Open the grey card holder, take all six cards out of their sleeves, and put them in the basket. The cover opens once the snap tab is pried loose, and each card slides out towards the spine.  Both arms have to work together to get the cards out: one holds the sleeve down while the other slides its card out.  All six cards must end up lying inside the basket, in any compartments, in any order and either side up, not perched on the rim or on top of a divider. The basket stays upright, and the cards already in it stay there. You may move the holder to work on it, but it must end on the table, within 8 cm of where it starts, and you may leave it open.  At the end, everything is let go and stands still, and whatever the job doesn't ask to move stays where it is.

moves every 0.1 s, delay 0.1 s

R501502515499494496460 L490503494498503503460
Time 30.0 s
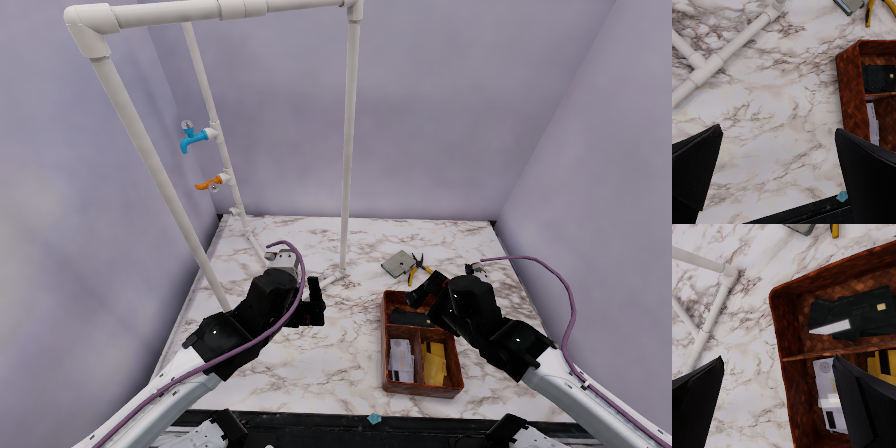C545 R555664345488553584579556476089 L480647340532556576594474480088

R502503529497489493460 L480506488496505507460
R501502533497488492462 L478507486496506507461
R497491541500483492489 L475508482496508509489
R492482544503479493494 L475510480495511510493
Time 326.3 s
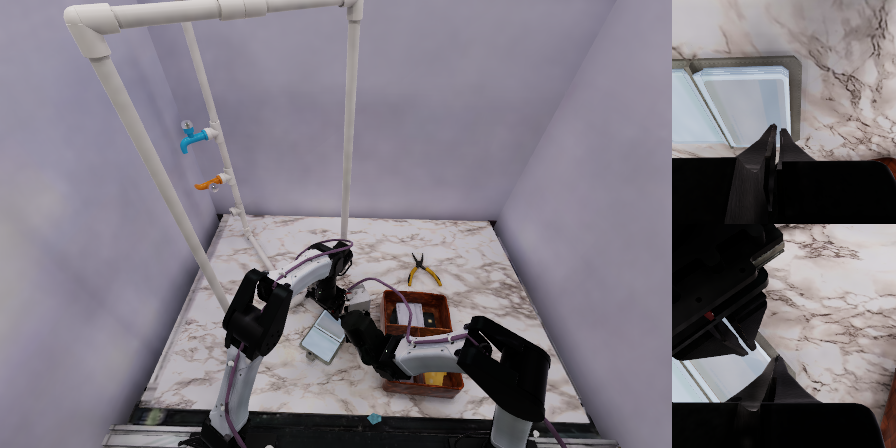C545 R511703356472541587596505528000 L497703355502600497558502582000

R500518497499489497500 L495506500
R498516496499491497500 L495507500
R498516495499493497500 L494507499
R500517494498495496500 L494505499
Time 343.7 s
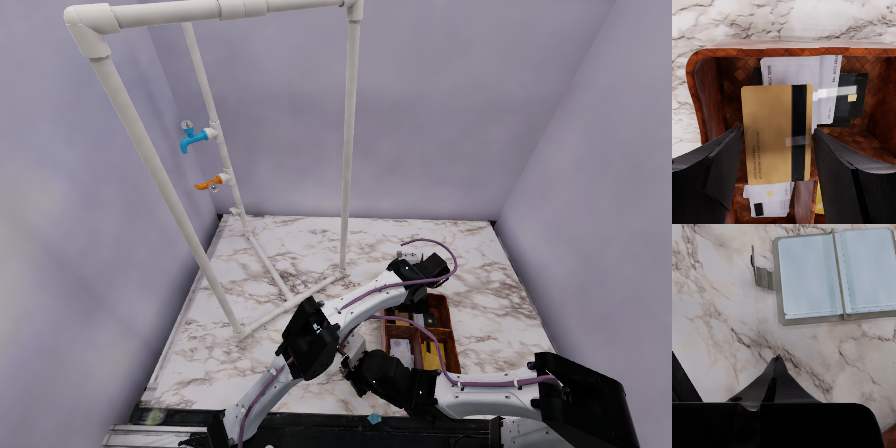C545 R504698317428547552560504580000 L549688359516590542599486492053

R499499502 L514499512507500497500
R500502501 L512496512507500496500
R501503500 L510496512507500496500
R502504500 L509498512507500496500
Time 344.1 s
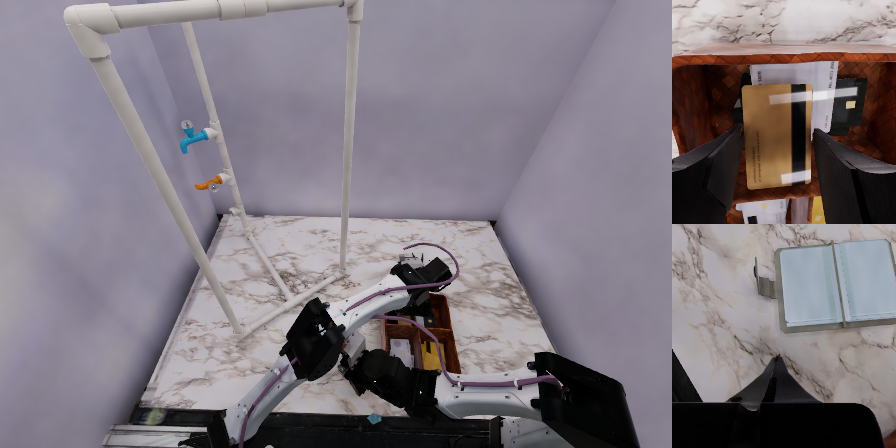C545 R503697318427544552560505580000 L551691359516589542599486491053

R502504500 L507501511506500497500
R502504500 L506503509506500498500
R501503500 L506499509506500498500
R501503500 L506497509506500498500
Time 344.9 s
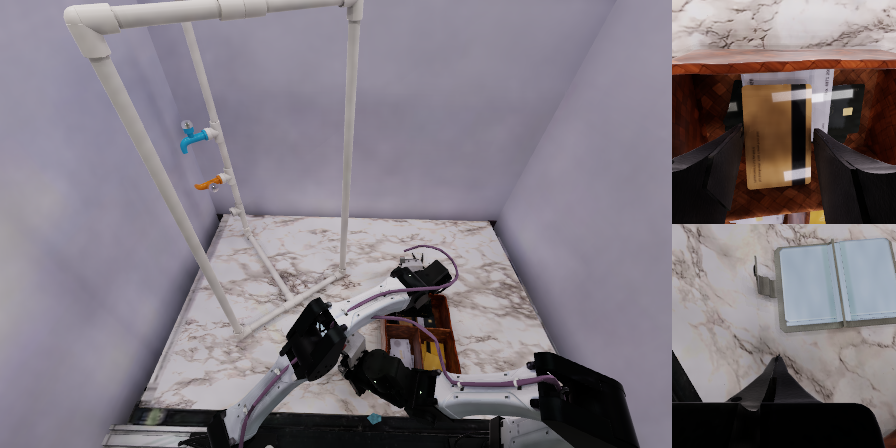C545 R503697318427545552560505580000 L552694360518588543598484491053

L503494508505500499500
L503495507504500499500
L502496505
L501497502
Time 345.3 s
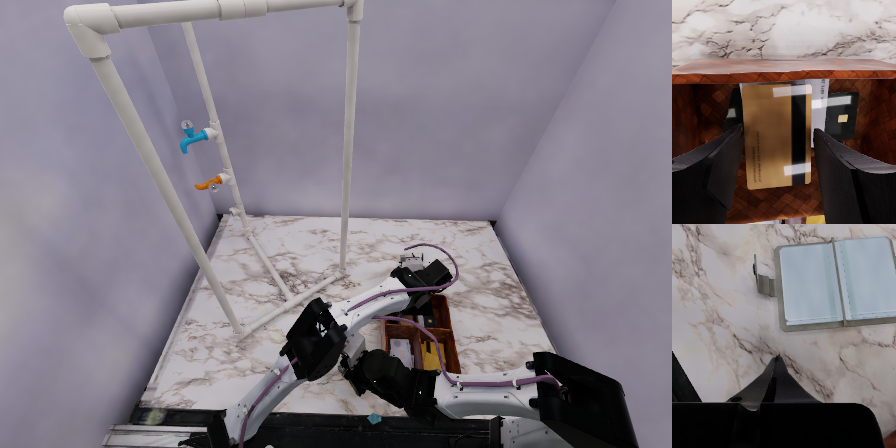C545 R503697318428545552560504580000 L553693361519587546598484491053

L500498501
hold
hold
hold
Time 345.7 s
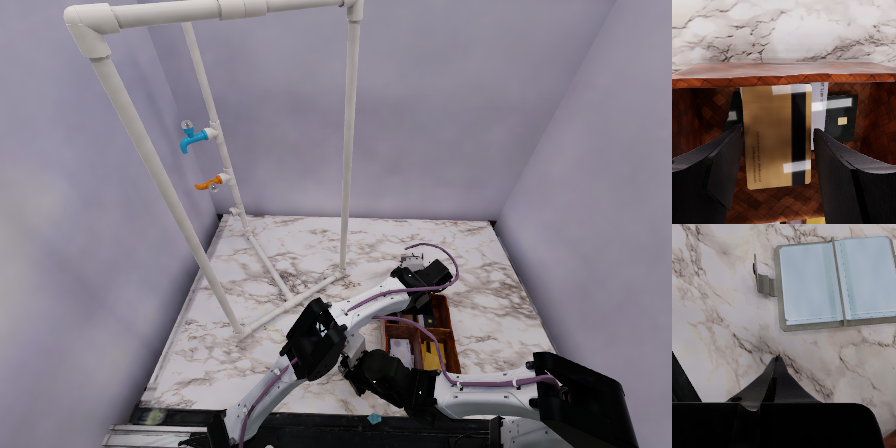C545 R503697318428545552560504580000 L553693362519586547598484490053

hold
hold
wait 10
L501503500
L502506499
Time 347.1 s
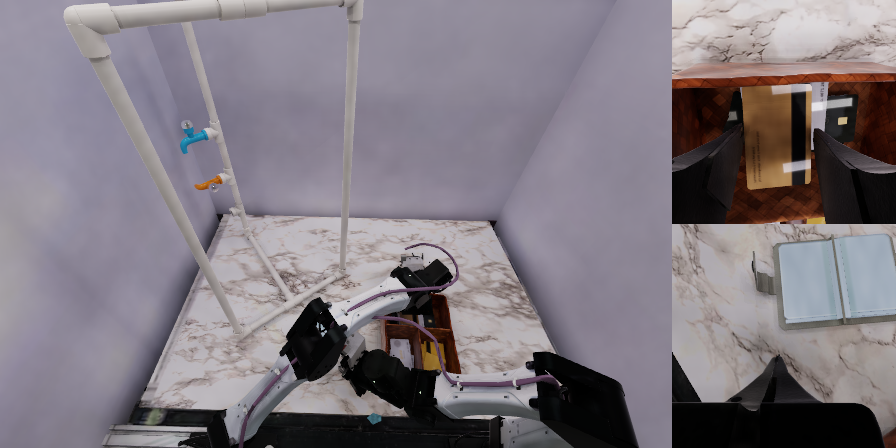C545 R503698318428546552560504580000 L553693362519586547598484490053

L502509500
L503512500
L502515499500500500514
L501519498
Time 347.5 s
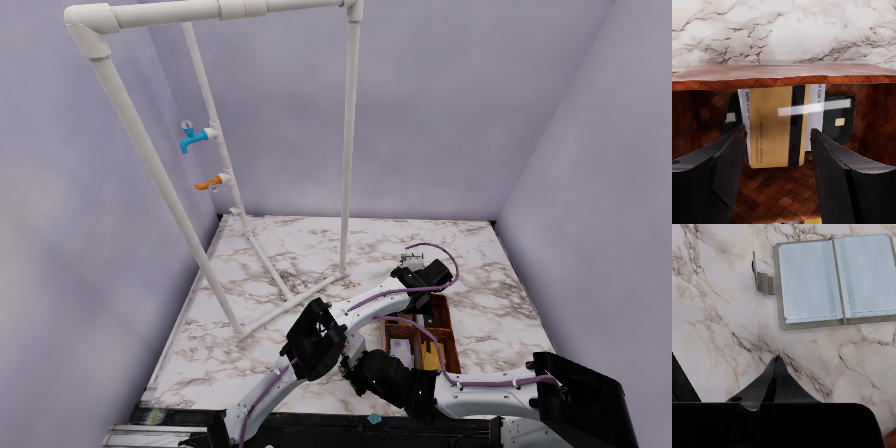C545 R503698318428546552560504580000 L554693362520586548598483490049

L500521497499500501496
L499519497498500502487
L499515498499500501490
L499514497
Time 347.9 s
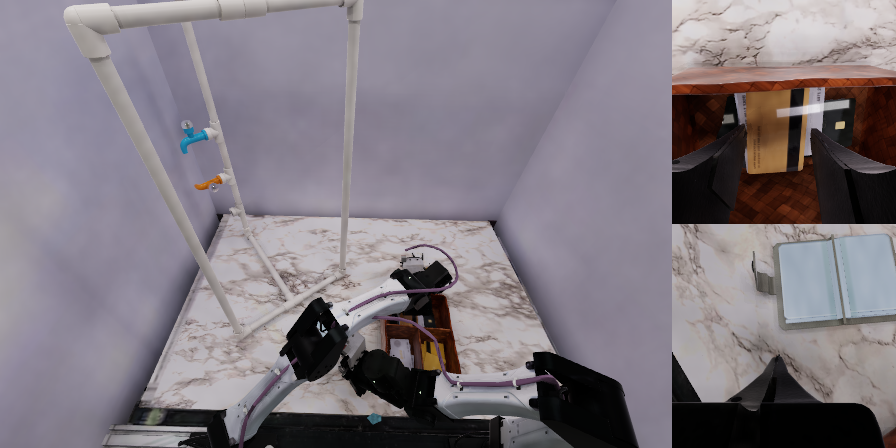C545 R503698318428546552560504580000 L554695362520585548598483490048

L499514497
L498514497
L498513497
L498511497
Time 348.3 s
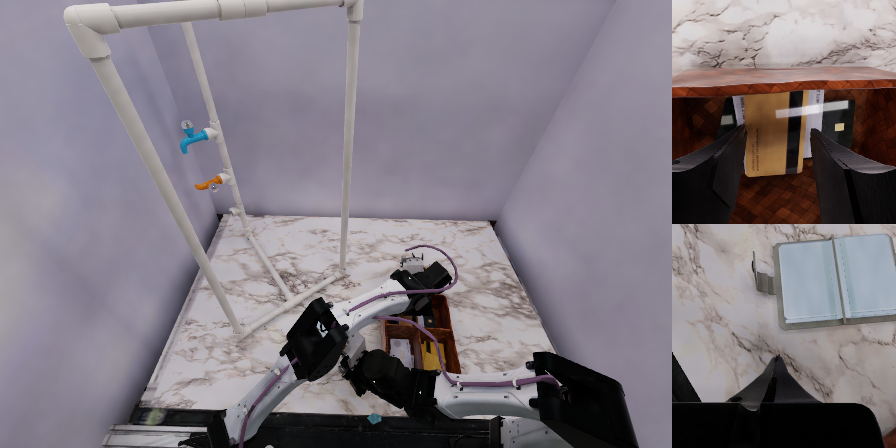C545 R503698318428546552560504580000 L554695362520585548598482490048

L499509497
L499506498
L500504499
L500503500
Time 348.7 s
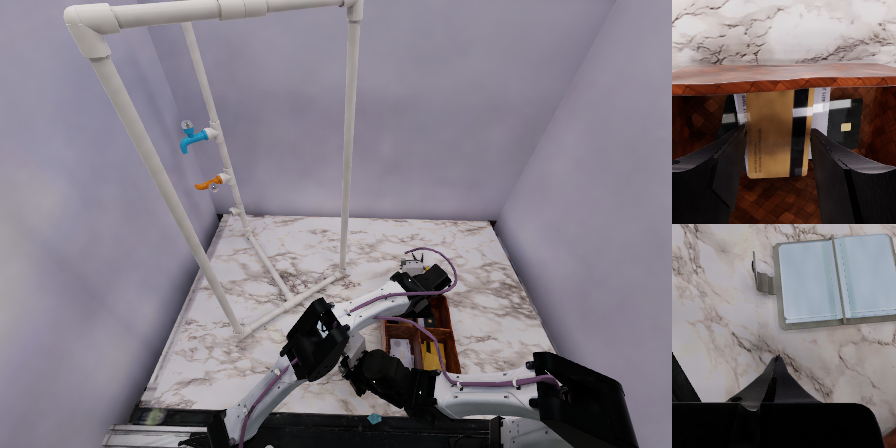C545 R503698318428546552560504580000 L554697362520586548598483490048

hold
hold
hold
L500500500499499500514
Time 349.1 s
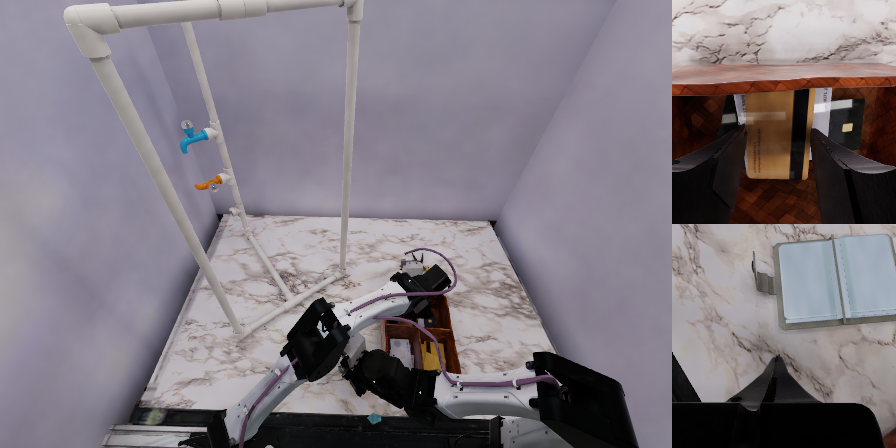C545 R503698318428546552560504580000 L554698362519586548598484490048

L500500500499500500514
L499500500499499500511
L500498500
L500495500
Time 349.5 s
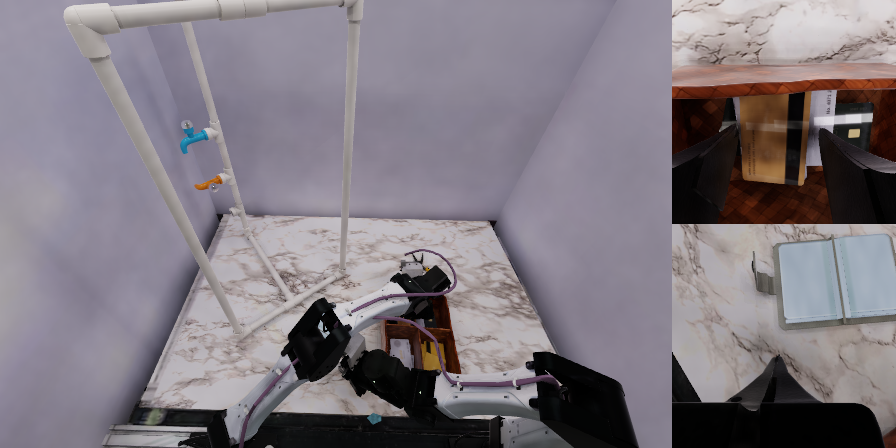C545 R503698318428546552560504580000 L554699362519586547598484490062

L500495500
L500496500
L500496501
L501496501
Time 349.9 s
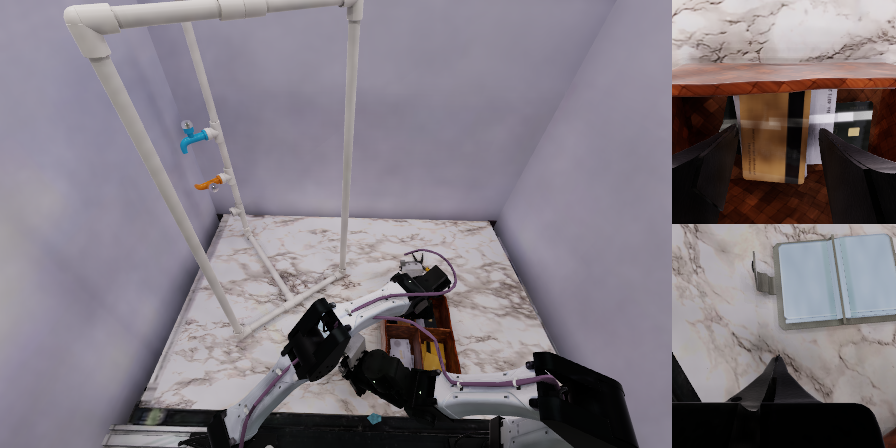C545 R503698318428546552560504580000 L554699361518586547598484490062

L498479499
L494463497
L490449495501501500484
L486438494501501500484
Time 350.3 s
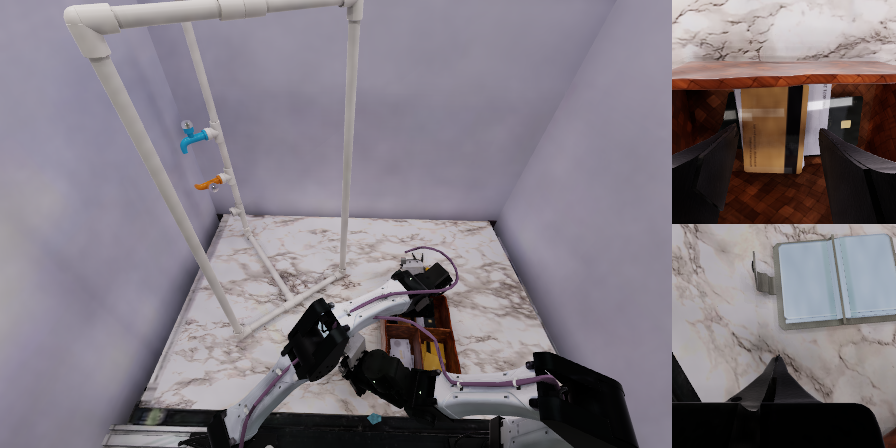C545 R503698318428546552560504580000 L553695361518587547598484491060

L473444495502502500488
L461448497503503499500
L451455497504505499500
L459465502504505499500
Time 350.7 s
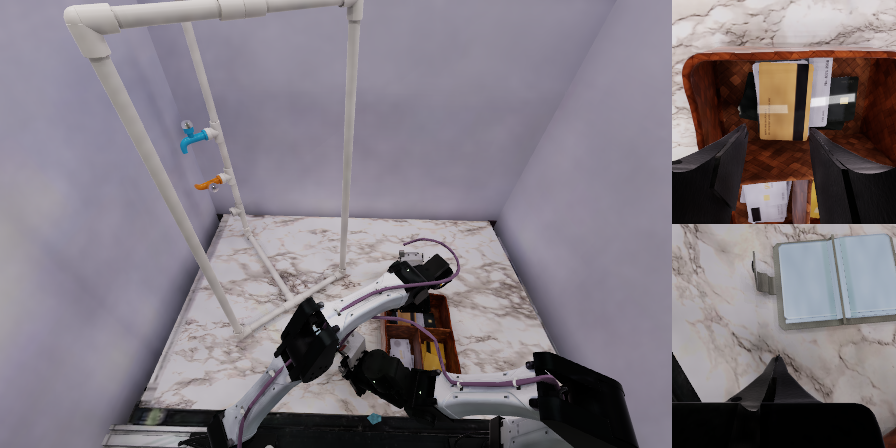C545 R503698318428546552560504580000 L547684359517587545599486490046

L463473506507506498500
L465482503507508498500
L458489496507511500500
L468484499507509498500
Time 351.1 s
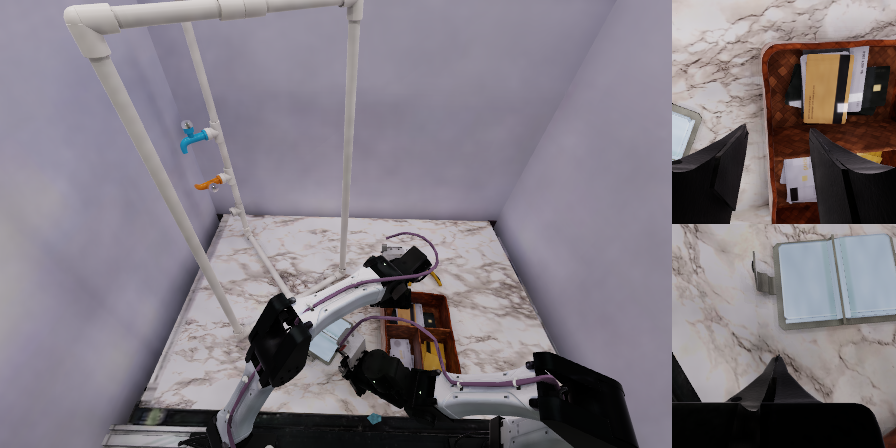C545 R503698318428546552560504580000 L534680358517587546598488487046

L470479502510510496500
L470482500511511496500
L460490494510513498500
L467490496509511498500
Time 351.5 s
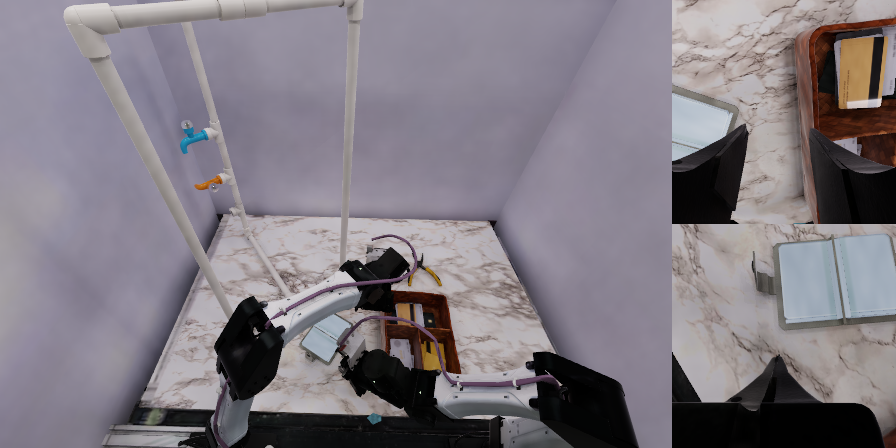C545 R503698318428546552560504580000 L523678357520586548597489479046

L469488499510511497500
L469490498510511497500
L461496494510512499500
L467495495509510499500
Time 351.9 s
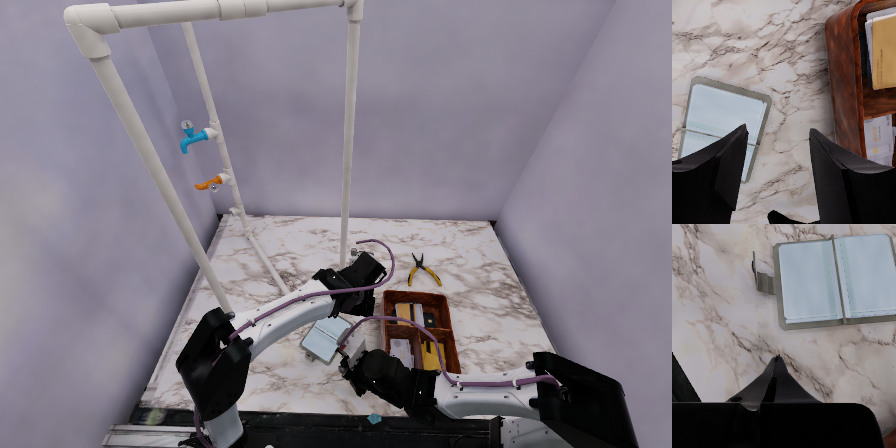C545 R503698318428546552560504580000 L511677355524583550595490472046

L468494497509509498500
L469496496509509498500
L461502493508509499500
L467501494507508499500
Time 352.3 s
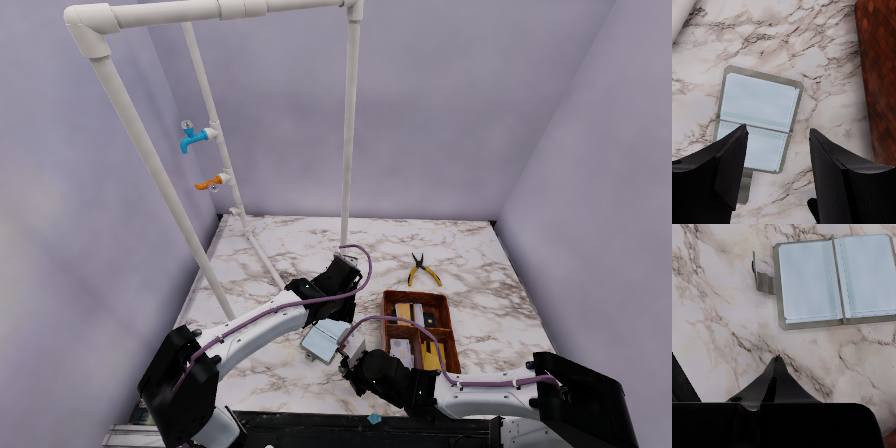C545 R503698318428546552560504580000 L500677353526581552594491466046

L469500493507509499500
L470501490508510499500
L463506485507510500500
L472505488506509500500
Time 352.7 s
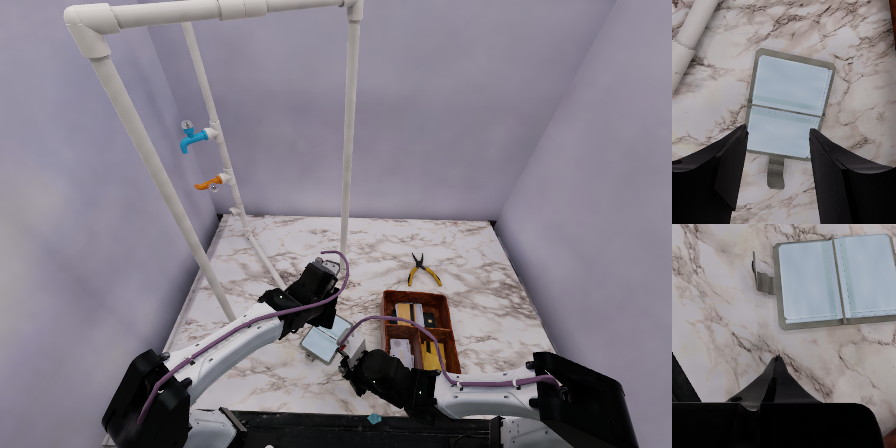C545 R503698318428546552560504580000 L488678350528580553592493462046

L481504482507509499500
L489507473507510499500
L487513462506510500500
L489509468506508500500
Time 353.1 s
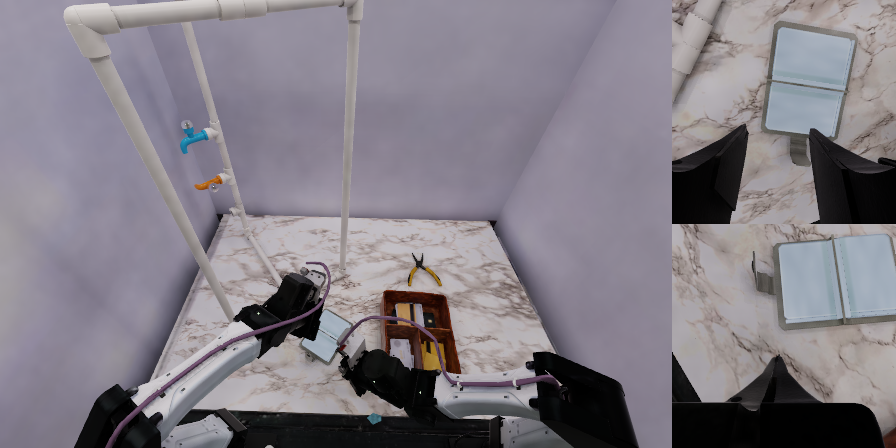C545 R503698318428546552560504580000 L480680344530578555591494458046

L491509469506508500500
L488514465505508502500
L483521457503508503500
L485518465503507503500
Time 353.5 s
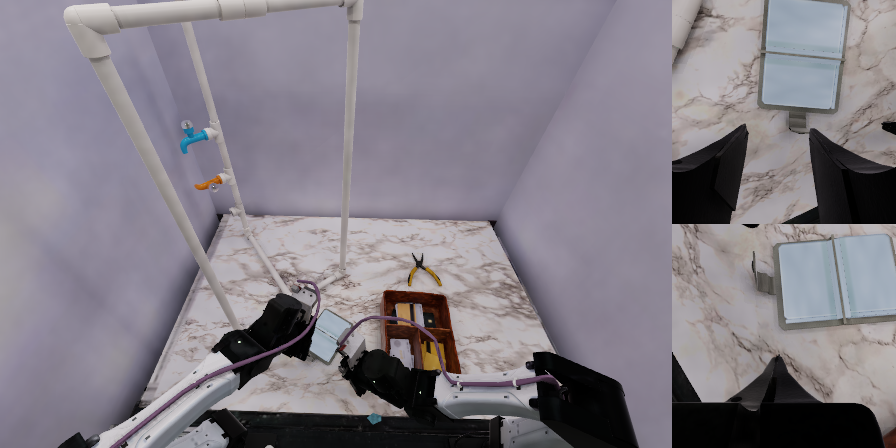C545 R503698318428546552560504580000 L477680334536574557588494452046

L497523480503506504500
L507530493502504505500
L512536499501504506500
L513531504503502503500
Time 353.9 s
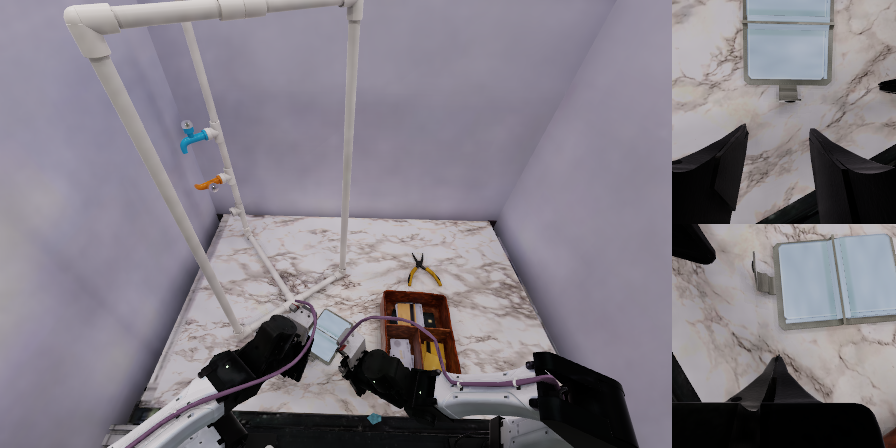C545 R503698318428545552560504580000 L477685326539574555584497445046

L511518508506500499500
L510512512507499497500
L508508513507499497500
L506509513505499498500
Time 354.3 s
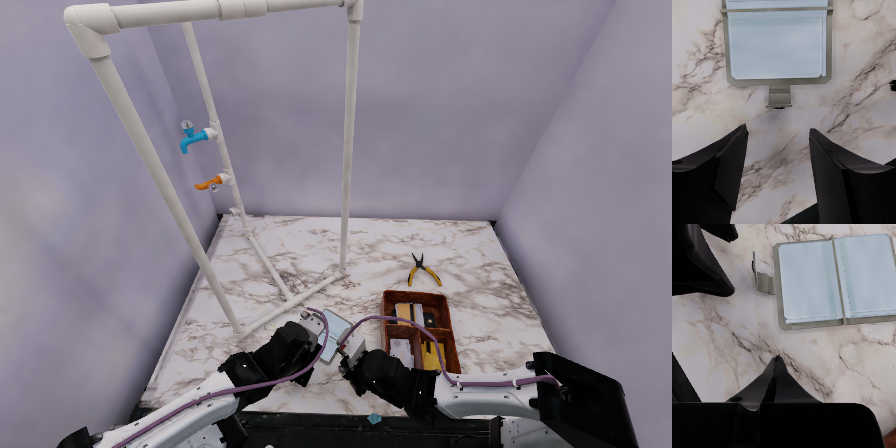C545 R503698318428545552560504580000 L481691326538576554582499443046

L504511511504499499500
L503511510504499499500
L503511509504500499500
L502509509504500498500
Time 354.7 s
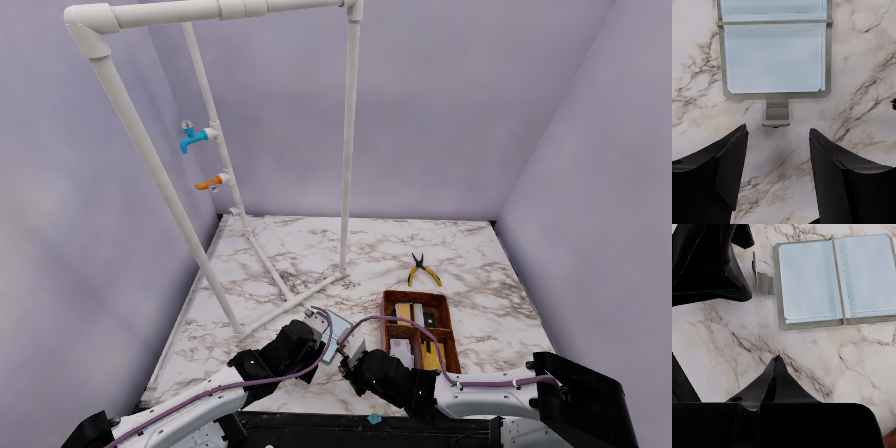C545 R503698318428545552560504580000 L483694328538575554583499444046

L501508507504500499500
L499506504504500499500
L499505503503500499500
L498505502503500499500
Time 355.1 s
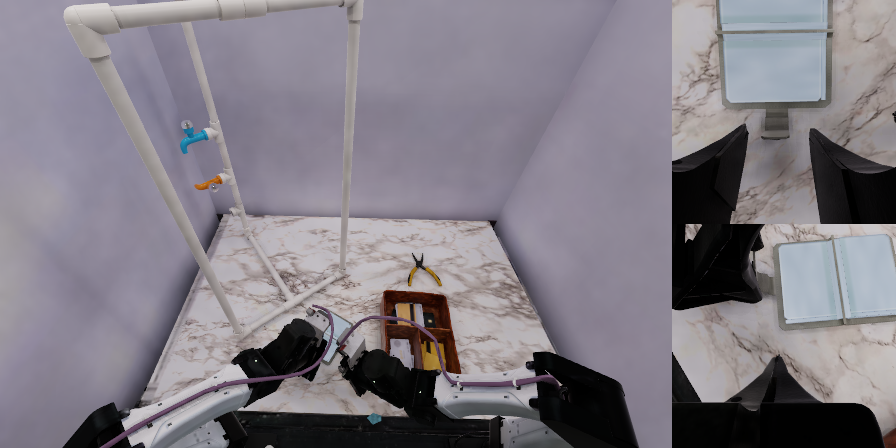C545 R503698318428545552560504580000 L484694330538575555583499444046

L497505501
L497504501
L499501502
L500497503
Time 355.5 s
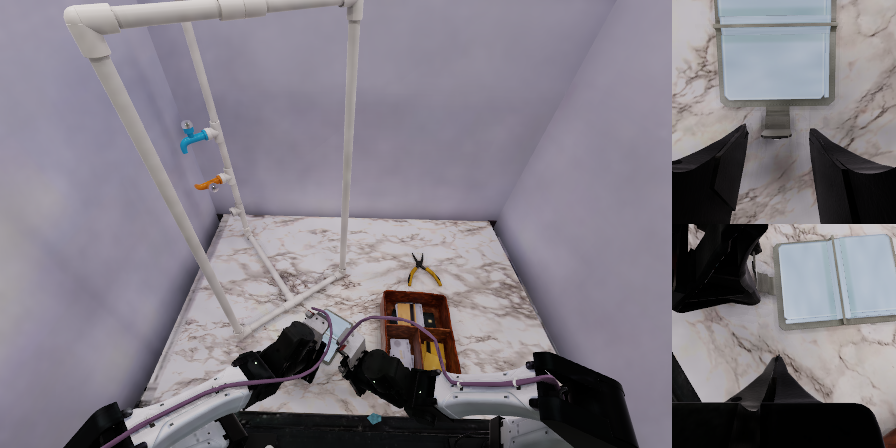C545 R503698318428545552560504580000 L483697329538574555583499444046

L500497503
L499498501
hold
hold
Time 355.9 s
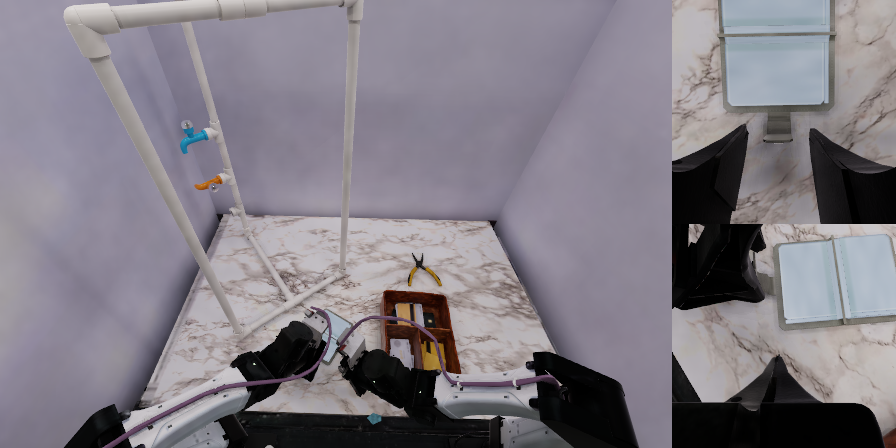C545 R503698318428545552560504580000 L483695330539572557583499444046

L499502499
L499502499
L499502499
L499502499
L499502499
L499502499
L499501499
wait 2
L500501499499500501460
L500501499499500501460
L500501499499500501465
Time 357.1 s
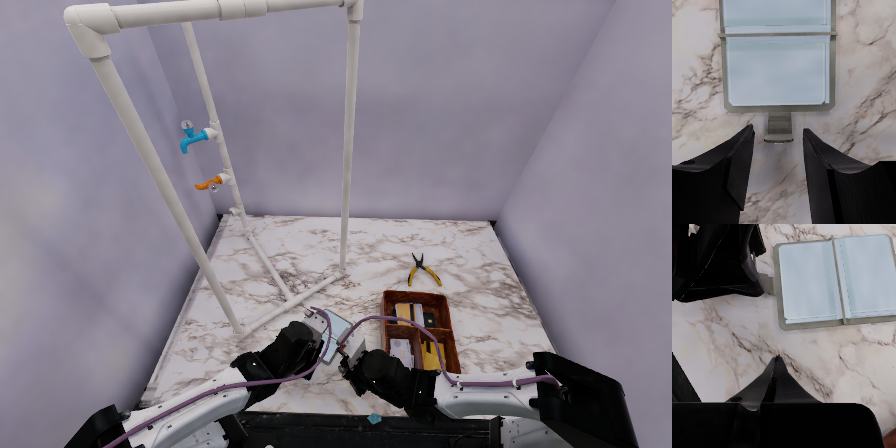C545 R503698318428545552560504580000 L483695330539572557583499444027

L500501499500500501482
L500501499500500501481
L499500499500500500481
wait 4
L502495504500501500490
L504489508500503501490
L510486520500506500490
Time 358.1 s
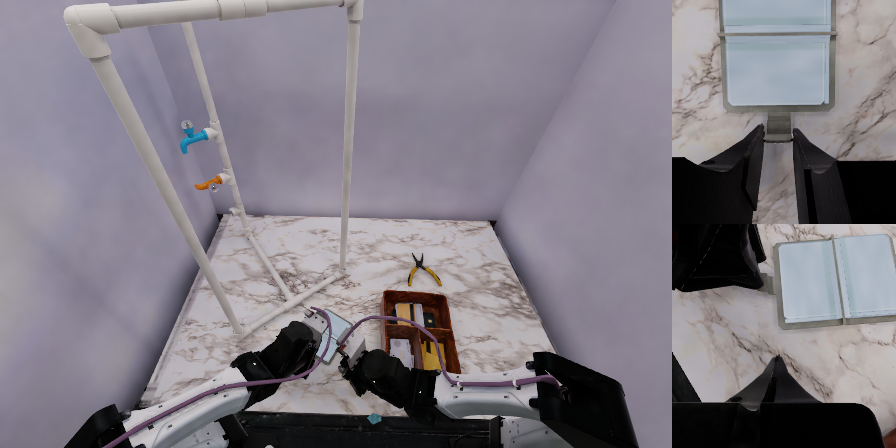C545 R503698318428545552560504580000 L483696330539573557583499444019

L516483532500509500490
L522482544501511498490
L529479549503514496490
L529479547505514495490
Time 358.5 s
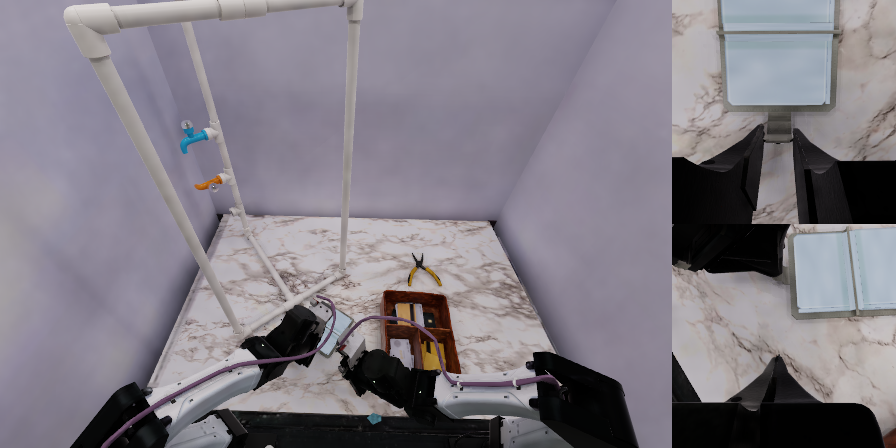C545 R503698318428545552560504580000 L484696338537578551581501441019

L533478548506513493490
L537478550507511492490
L539478550507509492490
L542478552508507492490
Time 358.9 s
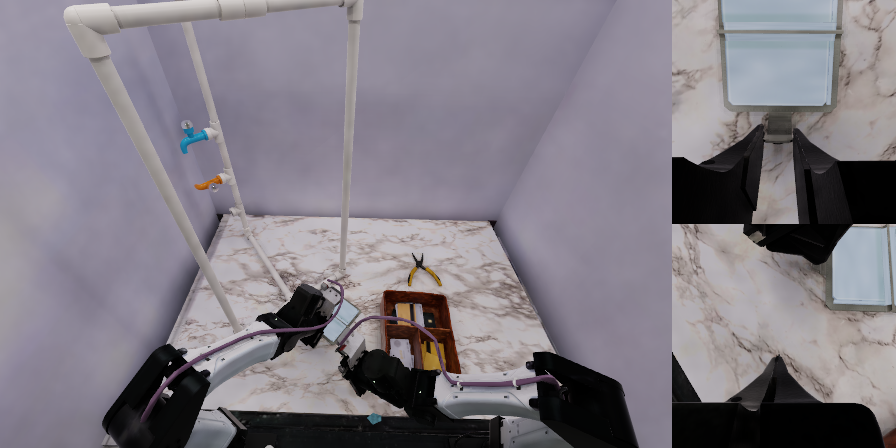C545 R503698318428545552560504580000 L489696349539580547576501435019

L542478552508505492490
L541478551508504491490
L543478550507502491490
L544478549507501492490
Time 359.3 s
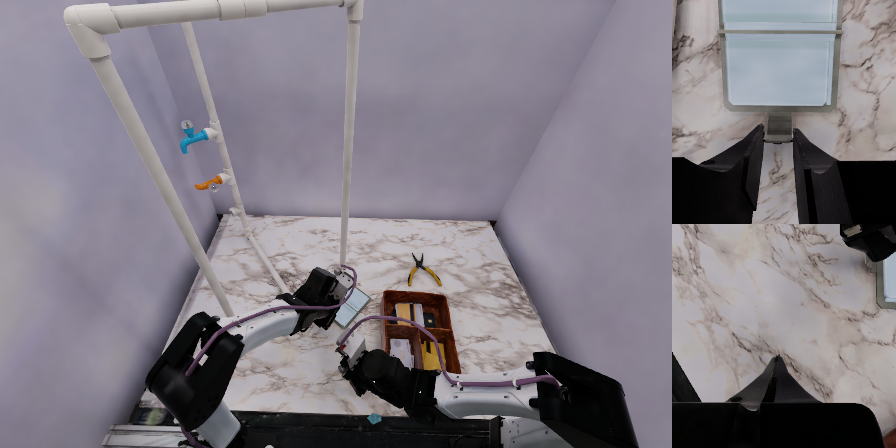C545 R503698318428545552560504580000 L498696360540579546575501434019

L544478546507500492490
L544480545506498493490
L544482541504496493490
L542483540503495494490
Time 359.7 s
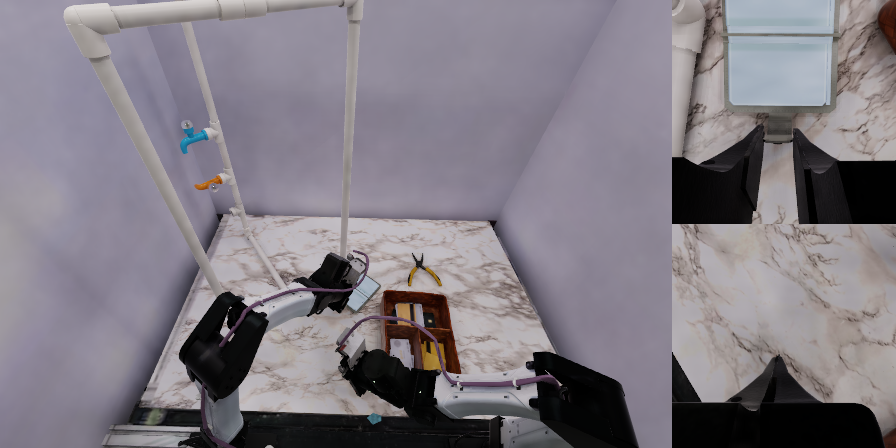C545 R503698318428545552560504580000 L508694372541577549575501434019

L541485540503492494490
L540486539503490495490
L538487537503489495490
L540488536502487496490
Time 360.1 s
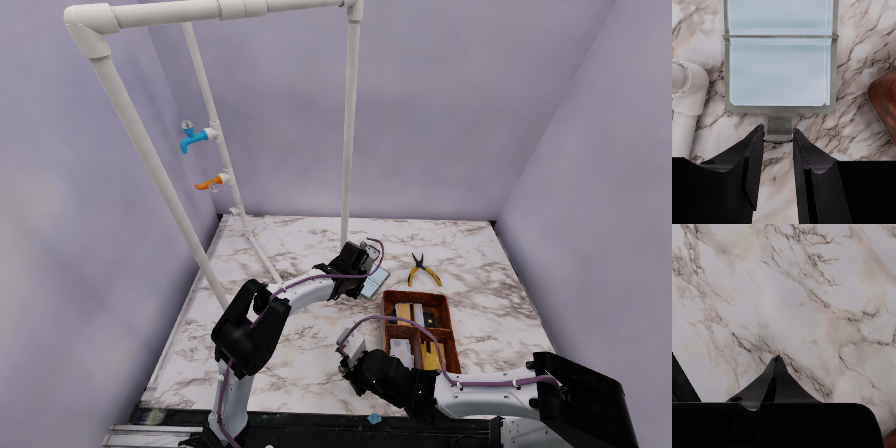C545 R503698318428545552560504580000 L518693383539576552579502439019

L541489534502485496490
L535490529502486496490
L533492524502486496490
L528494519501486496490
